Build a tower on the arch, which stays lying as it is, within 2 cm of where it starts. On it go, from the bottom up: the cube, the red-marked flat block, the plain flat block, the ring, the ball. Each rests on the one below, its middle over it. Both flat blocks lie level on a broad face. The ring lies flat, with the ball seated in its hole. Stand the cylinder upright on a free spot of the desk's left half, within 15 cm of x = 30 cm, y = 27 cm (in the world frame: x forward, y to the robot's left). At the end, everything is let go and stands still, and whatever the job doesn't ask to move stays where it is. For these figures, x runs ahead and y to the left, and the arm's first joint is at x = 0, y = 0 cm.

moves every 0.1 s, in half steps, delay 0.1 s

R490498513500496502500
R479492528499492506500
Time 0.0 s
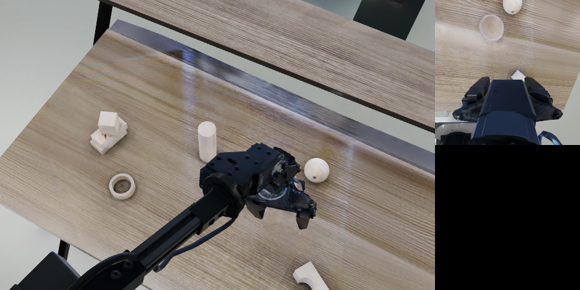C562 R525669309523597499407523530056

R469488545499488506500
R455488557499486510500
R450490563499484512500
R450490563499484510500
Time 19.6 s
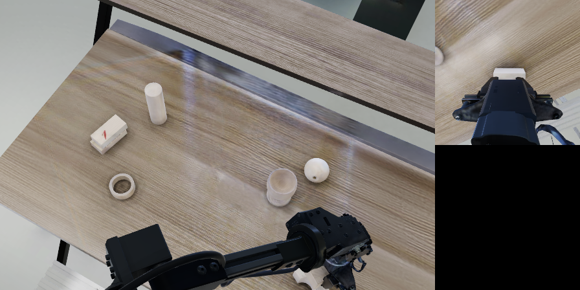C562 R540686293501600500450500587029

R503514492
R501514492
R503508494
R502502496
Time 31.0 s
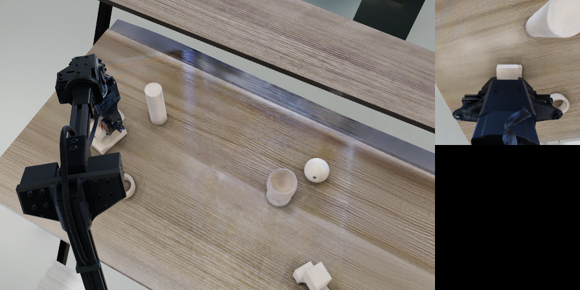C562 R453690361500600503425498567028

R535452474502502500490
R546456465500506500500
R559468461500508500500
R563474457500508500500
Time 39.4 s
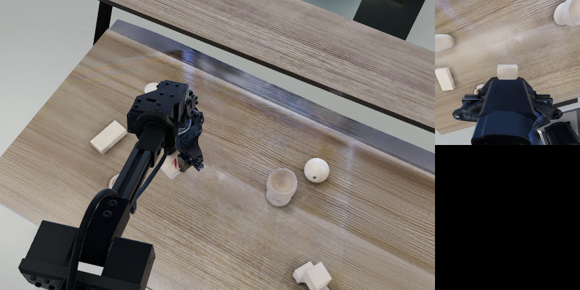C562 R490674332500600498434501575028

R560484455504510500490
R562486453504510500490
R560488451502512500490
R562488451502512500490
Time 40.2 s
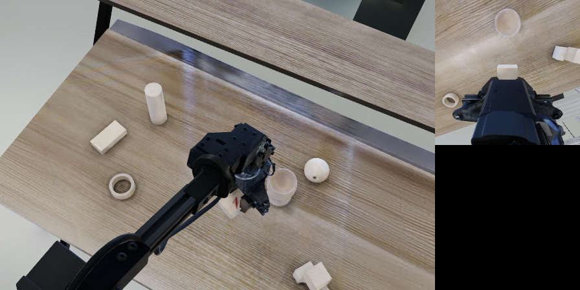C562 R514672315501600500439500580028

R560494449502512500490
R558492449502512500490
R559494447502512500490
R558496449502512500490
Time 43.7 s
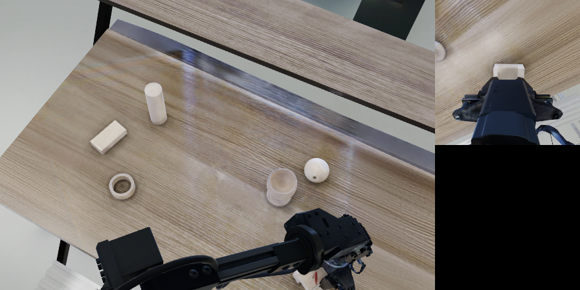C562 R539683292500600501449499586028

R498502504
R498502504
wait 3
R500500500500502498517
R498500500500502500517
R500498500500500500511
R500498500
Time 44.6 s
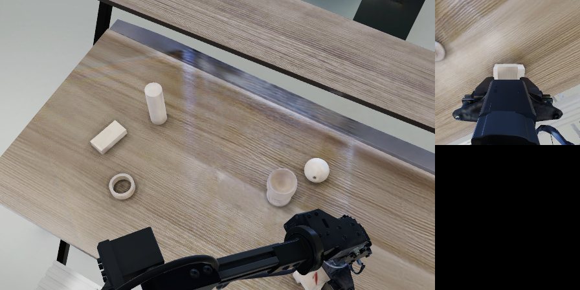C562 R539683292500600501449499586043

hold
hold
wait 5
R506482503500500498512
R509464505500500496512
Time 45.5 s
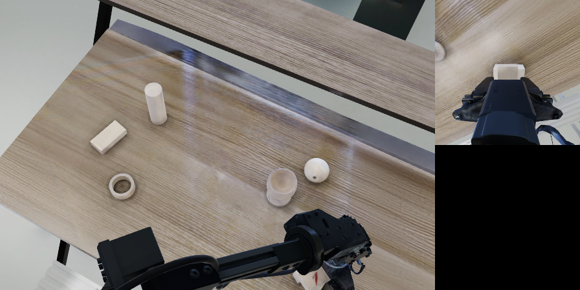C562 R539683292500600501450499586049

R509454505500500496507
R504450500
R482460514
R462466528500496498500
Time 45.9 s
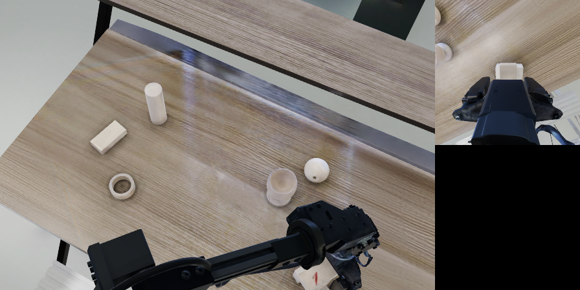C562 R539675294502600502451499587055

R449478538500490500500
R443486542498490500500
R439494541498490500500
R439496541498490500500
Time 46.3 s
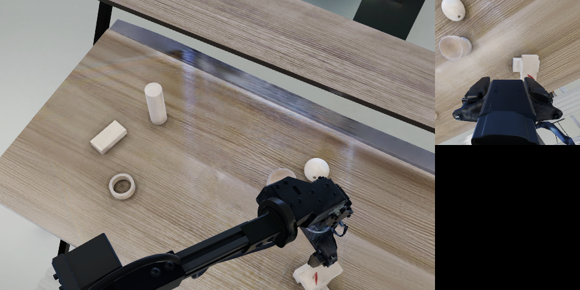C562 R529672303502600502448499585055

R441496541498490500500
R443496542498488498500
R441500539498488498500
R439500539498490500500
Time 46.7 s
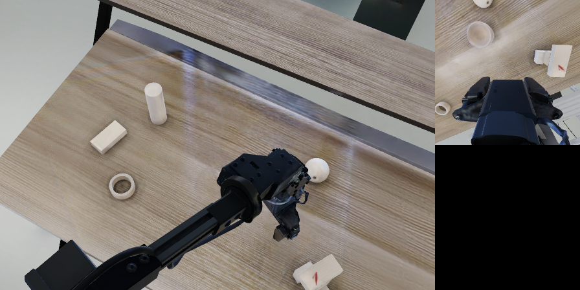C562 R518672311501600502445499583055

R441502541498490500500
R443502542500488498500
R441504539498488498500
R441504539498488498500
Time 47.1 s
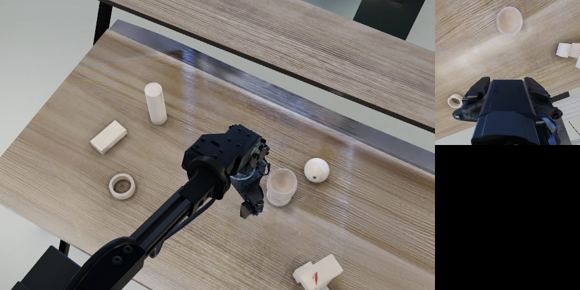C562 R506672319500600502442498581055

R441504541498488498500
R443506542498488498500
R445508542498488498500
R445508542498490498500
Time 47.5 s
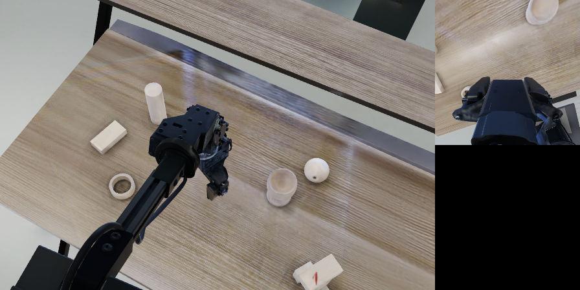C562 R494673327500600501438499579055

R445510542498490498500
R444510544498488496500
R444510544498488496500
R445510542498488498500
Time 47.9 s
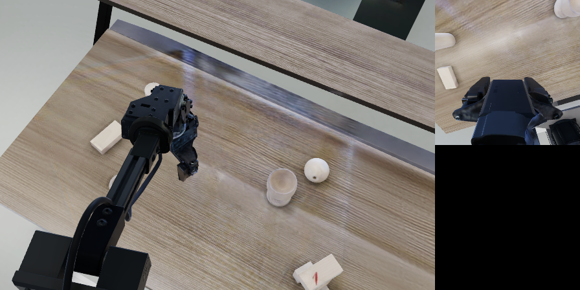C562 R483675335500600501435499576055

R445512542498490498500
R445514542498490496500
R445516540498490496500
R445518540498490498500
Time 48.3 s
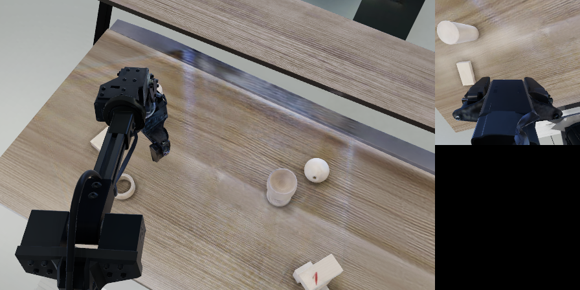C562 R472677344500600501432499573055

R447520540498490498500
R447522540498490496500
R445526538498490496500
R450528534498490498500
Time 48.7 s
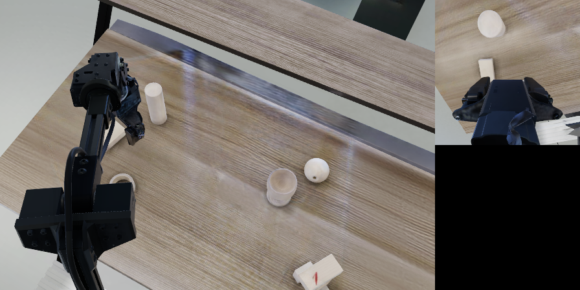C562 R461680353500600503429498570055

R469520521496494498500
R480524516497496496500
R482528516498496496500
R482530514498494498500
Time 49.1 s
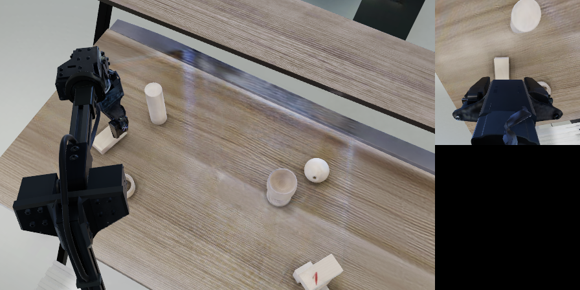C562 R455685356500600501427499568055

R489520509
R499518506
R502520502
R504520502
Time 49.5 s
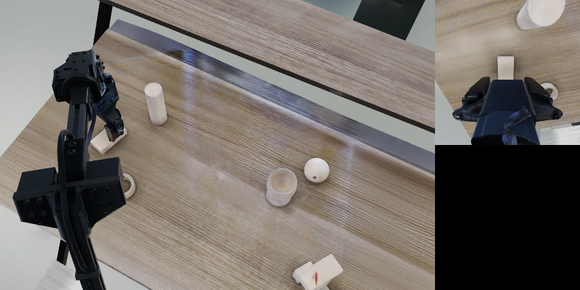C562 R453689357500600499426500567055

R504516502
R504518500
R504520498
R504518500
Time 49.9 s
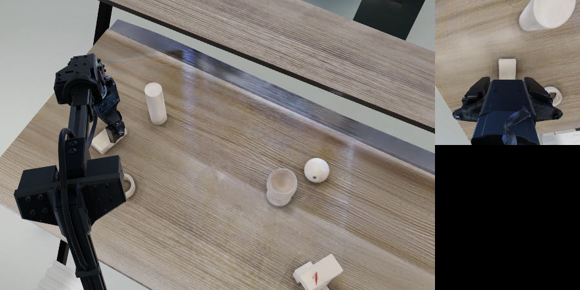C562 R453691357500600500426500567055

R502514500
R502508500
R502504500
R504502500
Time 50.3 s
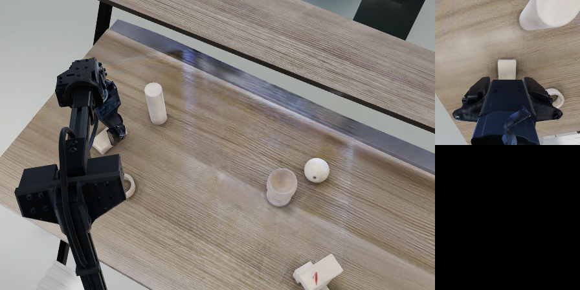C562 R453693357500600500426500567055

R504502502
R504502502
R504502500
hold
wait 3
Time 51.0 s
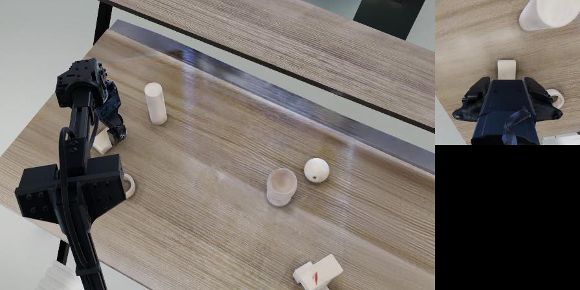C562 R453693357501600500426501567055

R500510500
R500518500
R500518498
R500516498
R500516500
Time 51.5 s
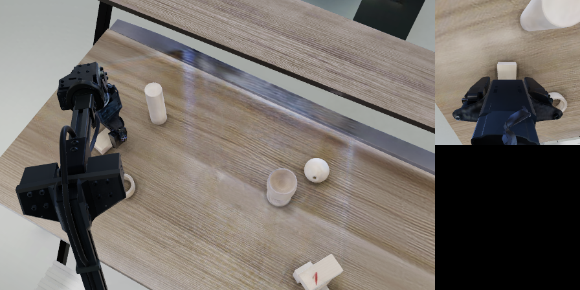C562 R453696358501600500426500567055

R498516498
R498516498
R500510498
R500506498500500500464
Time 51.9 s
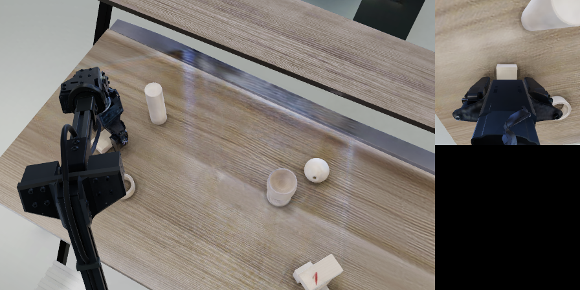C562 R453699357501600500426500567055

R498502498500500500464
R498500498500500500479
R500500500500500500491
R500500500500500500491
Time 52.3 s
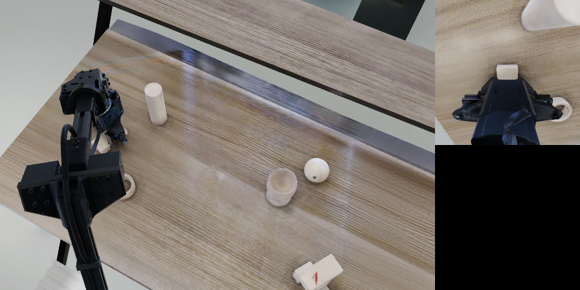C562 R453699357501600500426500567029

R500500500500500500492
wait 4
R500478504
R499454510502500500490
R499450510
R499450506
R518446488
R537438474502504500490
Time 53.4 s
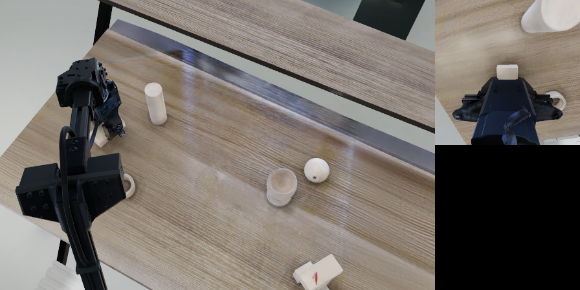C562 R453691358500600502425499567029

R550444466502508500490
R561458463500508500490
R563466461500508500490
R563468459500508500490
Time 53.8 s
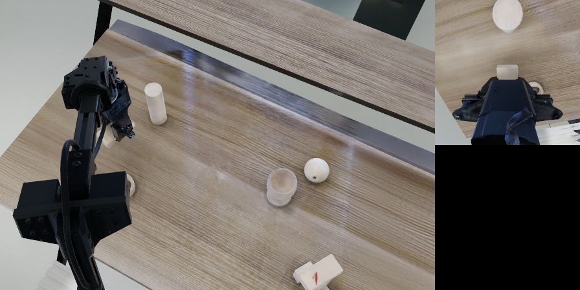C562 R462683351500600502428499569029

R563470459500508500490
R563472461500508500490
R563474459500508500490
R563476457500510502490
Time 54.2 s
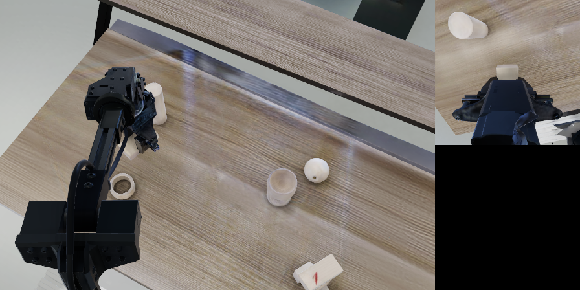C562 R473678343501600502430499572029

R563478457500510502490
R563478457500510500490
R560480455500510502490
R562480455500508502490
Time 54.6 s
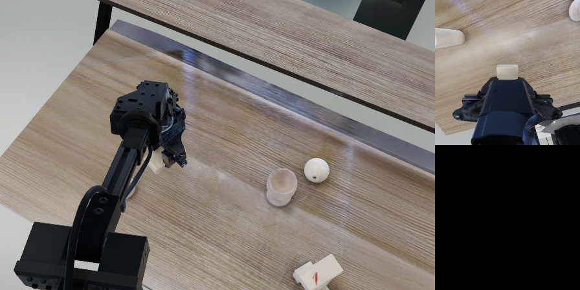C562 R484675335501600502433499574029

R562482455500510502490
R560482455500512502490
R560482453498510502490
R560484453500510502490
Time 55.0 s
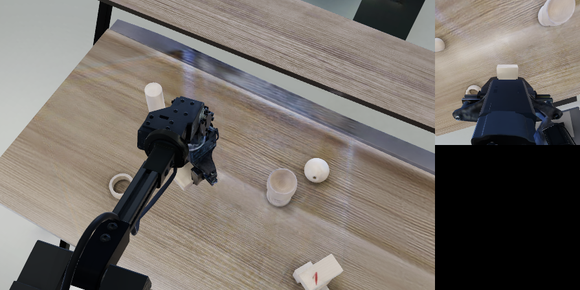C562 R496673326501600502435499576029

R560486453500512502490
R560486451500512502490
R560486451500512502490
R558488451500512502490
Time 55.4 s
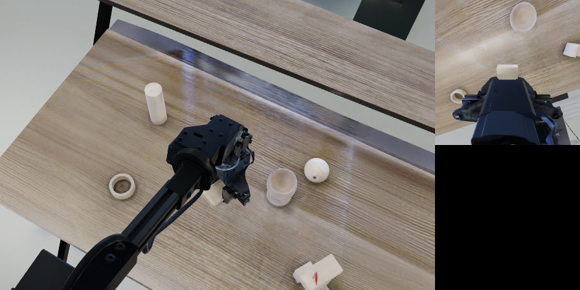C562 R507670318502600502439500579029

R558488453500512502490
R558490451500512502490
R558490453500510502490
R558490451500510502490
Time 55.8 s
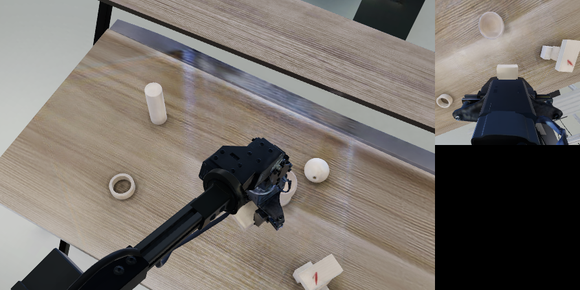C562 R518670309501600501442500581029

R560492451500512502490
R560494451500512502490
R560496453500512502490
R556500452500510504490
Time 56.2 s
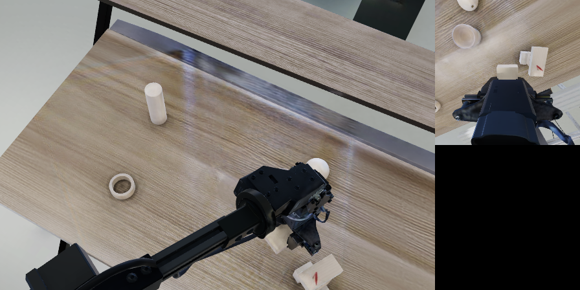C562 R529668300502600501446500584029

R536500468500508502490
R529508473500508502490
R529512475502506502490
R529514473502506502490
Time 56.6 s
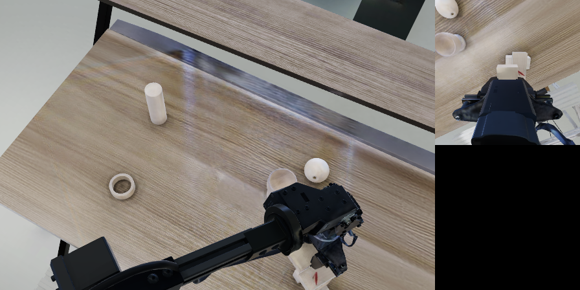C562 R535670295500600500448500586029

R520508480
R513512491
R508516499
R506516499
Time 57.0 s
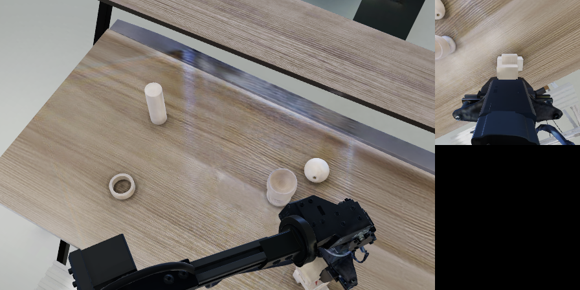C562 R538672293500600500450500586029

R504514498
R502516498
R502516498
R502514498
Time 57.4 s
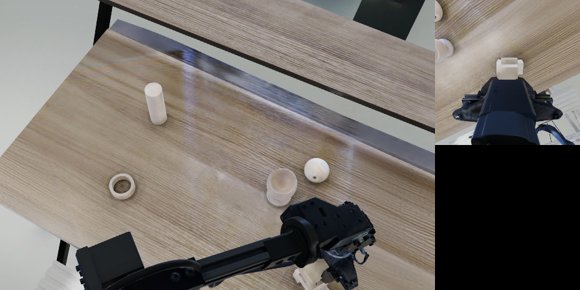C562 R538675293501600500449500586029

R502510498
R502504498
hold
hold
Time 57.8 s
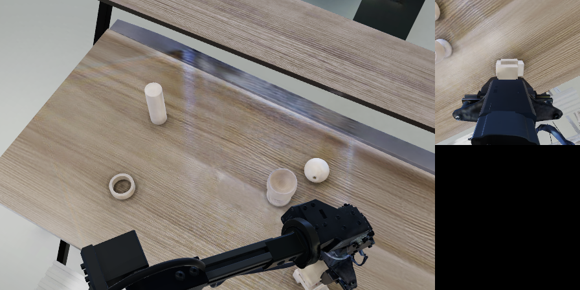C562 R539676293500600500449500586029

hold
hold
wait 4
R500506500
R500512500
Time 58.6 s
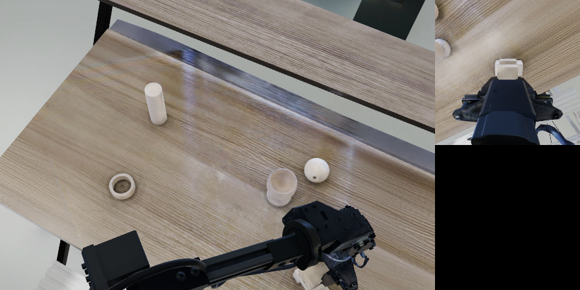C562 R539677292501600500450500586029

R500516500500500504490
R498514500
R500508500500500502517
R500502500502502500517
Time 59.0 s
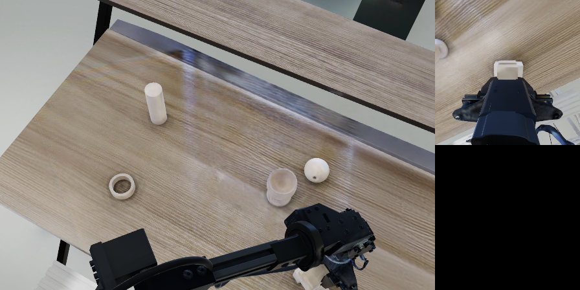C562 R539679292499600499449500586034

R498500502502502500511
hold
hold
hold
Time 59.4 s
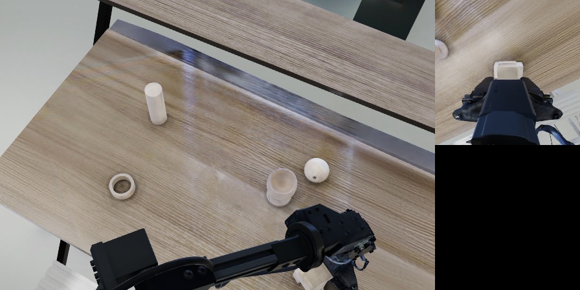C562 R539679292499600500450500586044

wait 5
R498484500500500502511
R498464500500500502511
R500456500500500502506
R502450500
